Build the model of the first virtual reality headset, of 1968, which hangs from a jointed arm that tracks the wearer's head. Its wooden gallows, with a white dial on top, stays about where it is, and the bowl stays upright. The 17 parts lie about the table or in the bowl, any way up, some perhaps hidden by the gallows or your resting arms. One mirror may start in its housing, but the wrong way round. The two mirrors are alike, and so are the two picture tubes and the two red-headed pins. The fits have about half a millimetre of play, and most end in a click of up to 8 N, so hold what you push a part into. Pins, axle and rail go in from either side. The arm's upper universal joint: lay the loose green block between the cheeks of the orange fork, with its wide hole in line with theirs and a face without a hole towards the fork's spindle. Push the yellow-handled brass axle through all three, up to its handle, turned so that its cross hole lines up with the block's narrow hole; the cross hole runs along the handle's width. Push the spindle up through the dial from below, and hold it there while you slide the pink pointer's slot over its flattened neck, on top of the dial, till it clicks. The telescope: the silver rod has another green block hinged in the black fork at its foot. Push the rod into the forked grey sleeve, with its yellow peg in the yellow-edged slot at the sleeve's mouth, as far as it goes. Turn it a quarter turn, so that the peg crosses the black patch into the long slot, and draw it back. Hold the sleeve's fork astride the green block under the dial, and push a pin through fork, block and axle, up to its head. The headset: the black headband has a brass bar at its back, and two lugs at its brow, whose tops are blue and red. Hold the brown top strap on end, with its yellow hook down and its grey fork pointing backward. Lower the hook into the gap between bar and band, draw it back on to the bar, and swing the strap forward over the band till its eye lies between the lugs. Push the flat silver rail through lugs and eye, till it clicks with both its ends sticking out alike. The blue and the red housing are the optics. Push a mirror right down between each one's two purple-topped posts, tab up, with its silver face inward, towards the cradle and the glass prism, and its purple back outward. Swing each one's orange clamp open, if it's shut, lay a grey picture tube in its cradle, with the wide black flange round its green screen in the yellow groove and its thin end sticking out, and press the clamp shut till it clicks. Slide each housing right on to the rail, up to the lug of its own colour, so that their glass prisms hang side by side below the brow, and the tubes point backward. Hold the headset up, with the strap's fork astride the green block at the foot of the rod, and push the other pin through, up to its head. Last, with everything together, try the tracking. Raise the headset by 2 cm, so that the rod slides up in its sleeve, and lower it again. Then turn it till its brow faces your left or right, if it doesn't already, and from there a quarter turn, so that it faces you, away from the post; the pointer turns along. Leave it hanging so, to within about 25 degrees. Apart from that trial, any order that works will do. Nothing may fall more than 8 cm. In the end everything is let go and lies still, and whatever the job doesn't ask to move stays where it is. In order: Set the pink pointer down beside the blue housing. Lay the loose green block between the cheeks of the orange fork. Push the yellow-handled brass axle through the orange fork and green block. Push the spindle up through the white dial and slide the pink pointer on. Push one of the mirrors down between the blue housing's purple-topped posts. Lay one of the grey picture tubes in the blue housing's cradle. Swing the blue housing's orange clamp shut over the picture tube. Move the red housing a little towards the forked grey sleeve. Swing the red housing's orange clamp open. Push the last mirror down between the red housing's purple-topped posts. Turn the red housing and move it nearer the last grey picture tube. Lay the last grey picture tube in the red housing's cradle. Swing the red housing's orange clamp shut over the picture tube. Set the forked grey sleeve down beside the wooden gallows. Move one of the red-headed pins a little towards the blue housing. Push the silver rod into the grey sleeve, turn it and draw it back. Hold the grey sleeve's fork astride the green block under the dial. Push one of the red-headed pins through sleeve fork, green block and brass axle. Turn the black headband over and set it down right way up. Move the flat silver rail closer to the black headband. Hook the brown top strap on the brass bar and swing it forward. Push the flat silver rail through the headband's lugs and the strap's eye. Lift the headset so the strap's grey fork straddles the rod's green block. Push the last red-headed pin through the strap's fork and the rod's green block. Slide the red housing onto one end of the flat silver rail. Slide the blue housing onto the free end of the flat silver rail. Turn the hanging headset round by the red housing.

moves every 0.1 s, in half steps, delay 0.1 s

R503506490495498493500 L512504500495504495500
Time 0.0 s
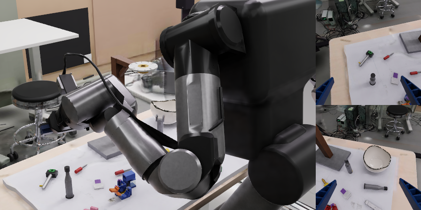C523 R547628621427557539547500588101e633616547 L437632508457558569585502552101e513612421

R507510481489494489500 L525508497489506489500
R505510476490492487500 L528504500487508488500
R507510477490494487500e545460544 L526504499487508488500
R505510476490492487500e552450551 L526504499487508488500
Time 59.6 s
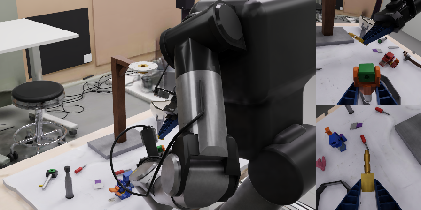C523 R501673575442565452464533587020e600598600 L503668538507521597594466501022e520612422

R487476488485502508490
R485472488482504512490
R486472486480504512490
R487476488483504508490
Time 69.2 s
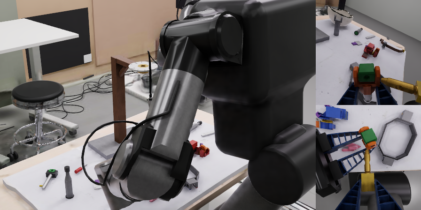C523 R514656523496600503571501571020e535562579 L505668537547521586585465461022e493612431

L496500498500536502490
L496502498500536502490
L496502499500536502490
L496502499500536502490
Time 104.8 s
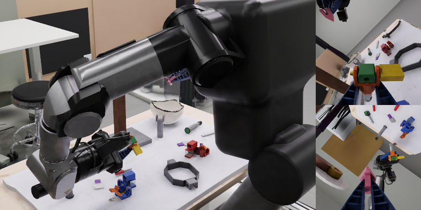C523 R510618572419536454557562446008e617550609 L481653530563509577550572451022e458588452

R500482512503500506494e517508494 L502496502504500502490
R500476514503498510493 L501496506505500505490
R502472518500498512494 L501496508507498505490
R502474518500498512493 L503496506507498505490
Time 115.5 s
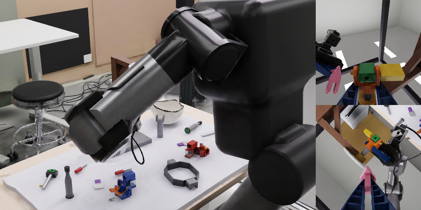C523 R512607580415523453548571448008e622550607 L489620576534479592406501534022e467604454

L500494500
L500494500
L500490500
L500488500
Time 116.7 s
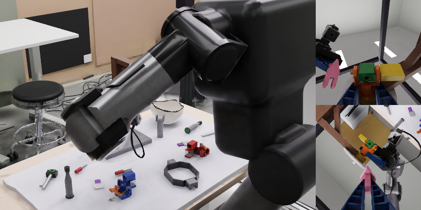C523 R512607580415523453548571448008e622550607 L489615576533479592406501534022e466602453

L500496500
hold
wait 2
R493496509502504498493
R486494518502508498493
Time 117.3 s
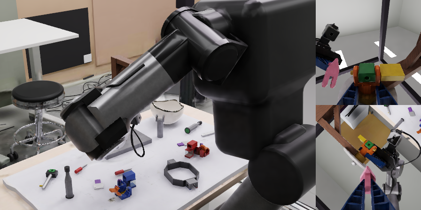C523 R511607580415524454548571448008e622549607 L489614576533479592406501534022e466601452

R481490522502510500493
R481492522504508501493
R481492522504508501493
R481492524504508501493
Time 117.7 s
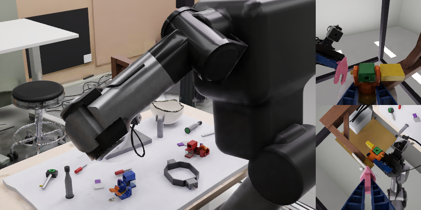C523 R507605585412525460545572446008e621549607 L489614576533479592406501534022e466602452

R481492522502508500493
R483494520502508500493
R483494520504508501494
R483494522502508498494
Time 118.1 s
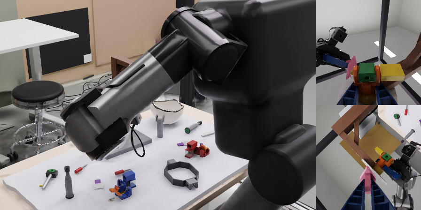C523 R504604589410525465541573445008e621549607 L489614576533479592406501534022e466602452

R483492522502508498493
R481490522504508501493
R481492522504508501493
R481494522502508498493
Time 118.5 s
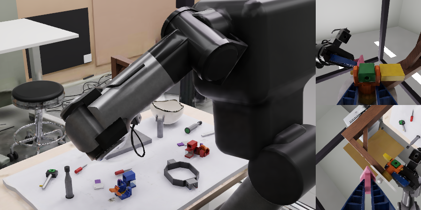C523 R500602593408526471539574444008e620549608 L489614576533479592406501534022e466602452

R481494524502508498493
R483492520502508500493
R485492520502508500494
R485494520502508498493
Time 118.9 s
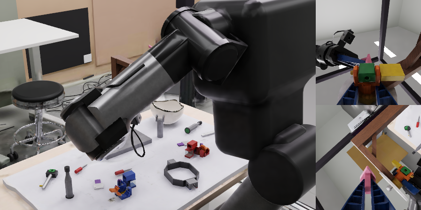C523 R497601598407527477536574443008e619549608 L489614576533479592406501534022e466602452

R483494524502508498493
R483490524502510498493
R483490524502510498494
R485492522502508498494
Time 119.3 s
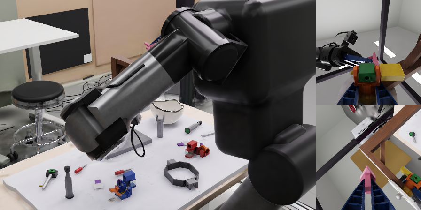C523 R494600602406529483533575442008e618549609 L489614576533479592406501534022e466602452

R485494524502508496493
R485492520500508498493
R486492518500508498493
R487496523501510496493
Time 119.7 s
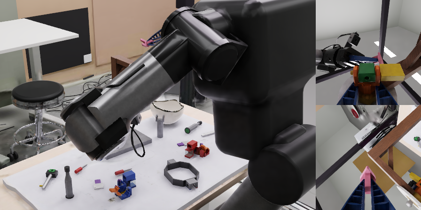C523 R490598607405531489531574441008e616549609 L489614576533479592406501534022e466602452

R485492526501510494494
R485490524501510494494
R485492524503510494493
R485492524501510496493
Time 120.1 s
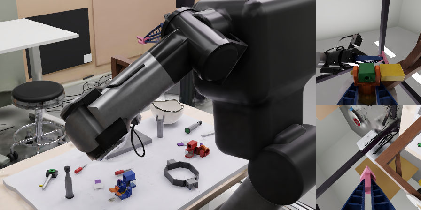C523 R488597612406535496530574439008e614547609 L489614576533479592406501534022e466602452

R485490522501508496493
R485492522501508494493
R485494522499510490493
R485492524500512488493
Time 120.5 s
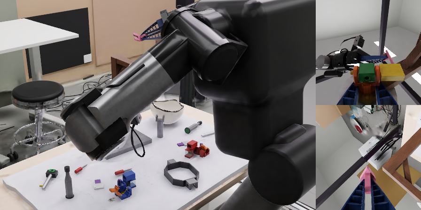C523 R485596617408539502529572437008e611545610 L489614576533479592406501534022e466602452

R483490524500512488493
R488492517499508490494
R487496510498506482493
R487498510496510469493
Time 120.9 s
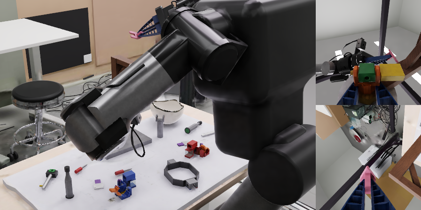C523 R482595620412547507531568433008e606539609 L489614576533479592406501534022e466602452

R486492498498504466494e455462490
R490494481494498465493e464496501
R494500467489494472493
R500504470493492477494
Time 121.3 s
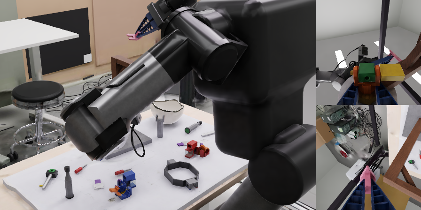C523 R480595617428569505547555431008e596531608 L489614576533479592406501534022e466602452

R502506472495492479493
R500502484496494487494e483514504
R500500482497492490494e487516506
R507506477496492485494
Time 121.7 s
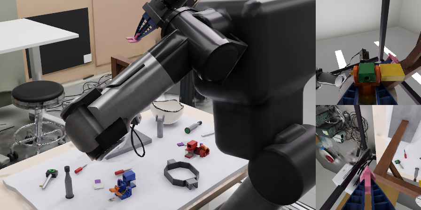C523 R481596613435576500556548432008e591532608 L489614576533479592406501534022e466602452

R506506469494490483493
R503502476496492487494
R505502478496490487493
R507504475496488485493
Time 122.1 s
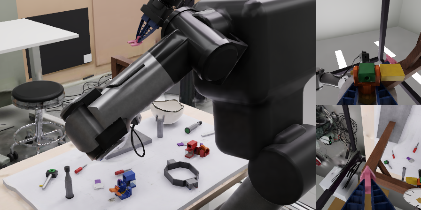C523 R482597608444582493565539434008e587532608 L489614576533479592406501534022e466602452

R506502470496488485493
R506502472496490487494
R507500475496488487493
R509502475496488487494
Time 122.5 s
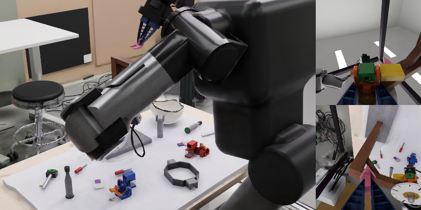C523 R484598602455588485575528440008e581532607 L489614576533479592406501534022e466602452

R510500473496488487493
R510500473496488487494
R510500473493488489493
R512500471493486489494
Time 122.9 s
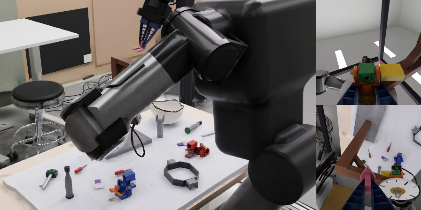C523 R486598596464591479582520446008e576532605 L489614576533479592406501534022e466602452

R512502473494486487494
R511502475495488489493
R506502485497494494493
R508500485497494494493
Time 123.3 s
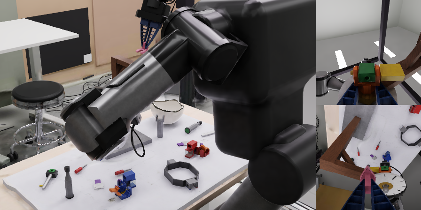C523 R489598592473592473587512452008e572533604 L489614576533479592406501534022e466602452

R510500483495490493493
R510500481495490493494e486512498
R508500485497492494493
R508502485497494494493
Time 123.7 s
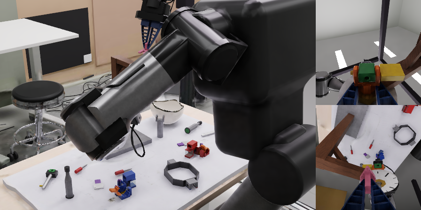C523 R490598589479593469590507457008e570534604 L489614576533479592406501534022e466602452

R508502487497494494493
R508500487497494494493
R505500491497496496494
R503504494
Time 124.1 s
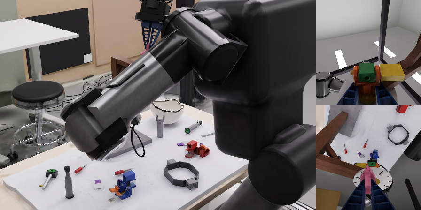C523 R492598587483593467592503460008e568535603 L489614576533479592406501534022e466602452

R502508496
R504512497498496498493
R504512497
R504512497
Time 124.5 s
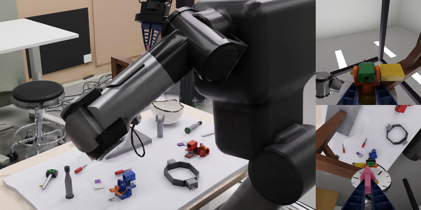C523 R492600586485593466593502462008e567535603 L489614576533479592406501534022e466602452

R504512497
R504512499498498498493
R504512499
R504512497
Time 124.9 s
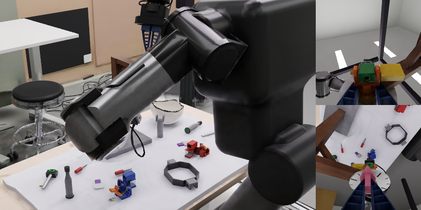C523 R492601585485593466593501463008e567536603 L489614576533479592406501534022e466602452

R504512497
R504510499498500498493
R504508502
R504506502
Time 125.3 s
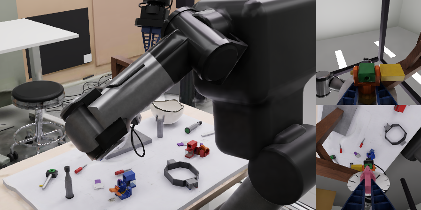C523 R492603585486593465593500463008e566537603 L489614576533479592406501534022e466602452

R504504501
R504504501
R504504501
hold
hold
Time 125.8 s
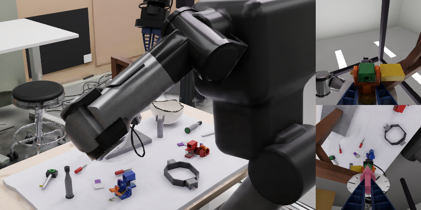C523 R493603585486593465593500463008e566537603 L489614576533479592406501534022e466602452

hold
R498502498500498498494
R497506496
R495506493
R496506498
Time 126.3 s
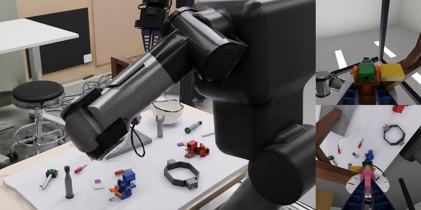C523 R492604584488593465593499464008e565537603 L489614576533479592406501534022e466602452

R498506500
R500508500
R498508500
R498508502
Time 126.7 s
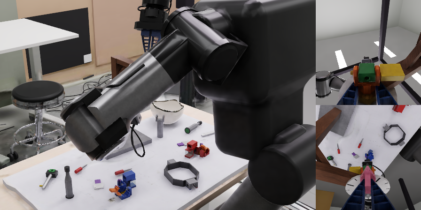C523 R492605584488593464594499465008e565538603 L489614576533479592406501534022e466602452

R500500500
hold
R500498502
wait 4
R496500498
R495502493
R495502493
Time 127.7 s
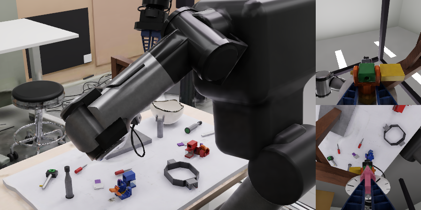C523 R492605584488593465593499464008e565538603 L489614576533479592406501534022e466602452

R495502491
R495502489
R497502492
R497502490
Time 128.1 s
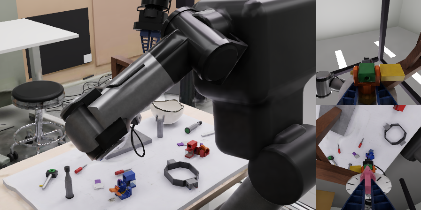C523 R492605583487593465593499464008e565538602 L489614576533479592406501534022e466602452

R496502487
R498502488
R497502490
R496502487
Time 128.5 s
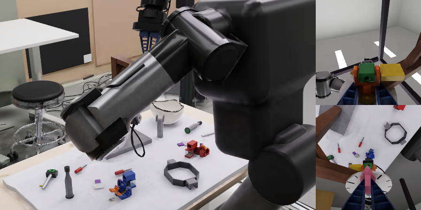C523 R491605582487593465593499464008e564537602 L489614576533479592406501534022e466602452

R497502490
R496502487
R494502485
R496502487
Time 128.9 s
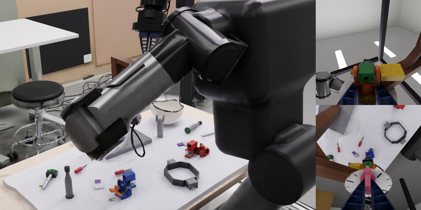C523 R491605580488593465593499464008e564537602 L489614576533479592406501534022e466602452

R496502487
R494502485
R494502485
R494502485
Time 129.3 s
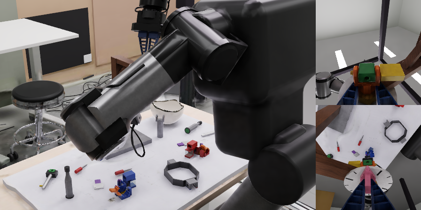C523 R490605579488593465593499464008e563537602 L489614576533479592406501534022e466602452

R494502485
R494502485
R496502485
R496502485
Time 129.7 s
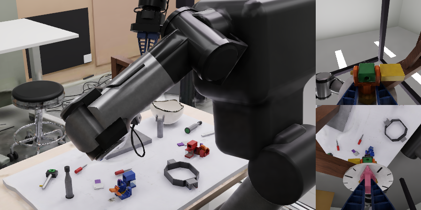C523 R490605577488593465593499464008e563537601 L489614576533479592406501534022e466602452

R494502483
R500500500500500500493
hold
hold
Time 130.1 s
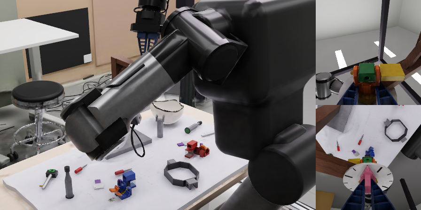C523 R490605577488593466593499464008e563537601 L489614575533479592406501534022e466602452

hold
L500504500
L500506500
L500510500
L500514500
L500516500
L500520500
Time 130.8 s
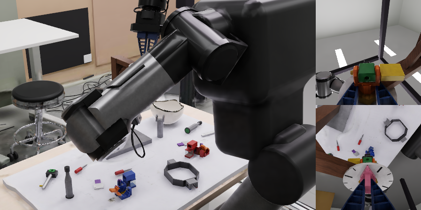C523 R490605577488593466593499464008e563537601 L489614576533477591406501534022e467602453

L500518498
L500518498
L500518500
L500500500500500500490
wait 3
R500500500500500500514
R500500500500500500512
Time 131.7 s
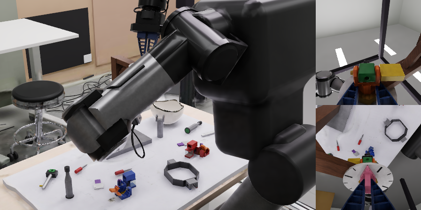C523 R489605577488593466593499464009e563537601 L489614576533476591406501534022e467603453

R500500500500500500509
hold
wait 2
R506460515
R510422530
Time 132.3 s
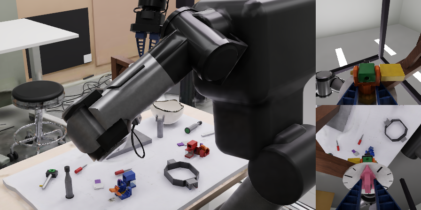C523 R490604577488593465593498464019e563536601 L489614576533476591406501534022e467603453

R501438522
R497476508
hold
hold
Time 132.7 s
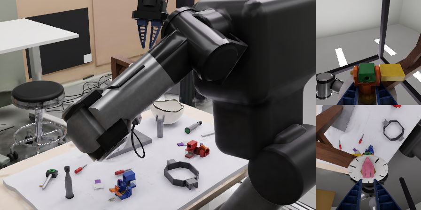C523 R491596581488593466593499464019e563533600 L489614576533476591406501534022e468604452

L500502500500488500490
L498502500500476500490
L498502500498472498490
L496502499498472498490
L496502498501470496490
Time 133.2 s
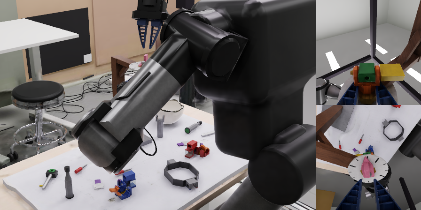C523 R491595581488593466593499464019e563533600 L489614576517477596401499517022e476610448

L496502498501470496490
L496502498499482496490
hold
hold
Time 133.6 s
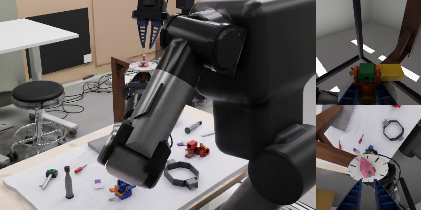C523 R491595581488593466593499464019e563533600 L489614576504477597400501504022e487616444

hold
hold
R500488500 L498502498500500500514
R500476500 L500502500500500500512
R498470500 L500502500500500500509
